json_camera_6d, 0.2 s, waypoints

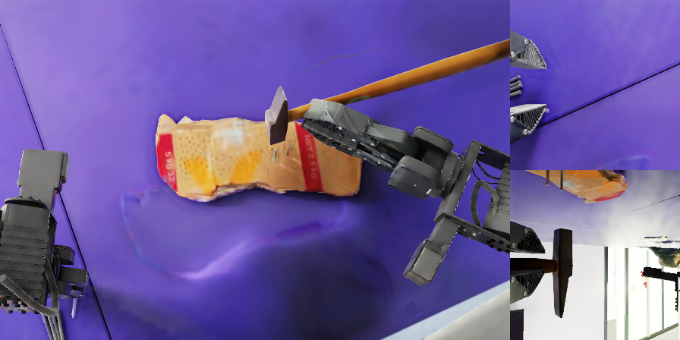R 71 -64 740, -90 -42 14, 0 -31 -95, 21. L -262 151 822, -16 31 94, 99 8 15, 45. Camera 847, 0 -32 -95
{"right": {"position": [0.071, -0.064, 0.740], "rotation": [-0.444, 0.851, -0.281, -0.001, -0.314, -0.949], "gripper": 0.021}, "left": {"position": [-0.262, 0.151, 0.822], "rotation": [0.026, -0.949, 0.313, 0.986, 0.076, 0.147], "gripper": 0.045}}

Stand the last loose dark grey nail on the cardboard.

{"right": {"position": [0.071, -0.064, 0.740], "rotation": [-0.444, 0.851, -0.282, 0.000, -0.315, -0.949], "gripper": 0.000}, "left": {"position": [-0.263, 0.147, 0.815], "rotation": [0.026, -0.949, 0.314, 0.987, 0.075, 0.144], "gripper": 0.021}}
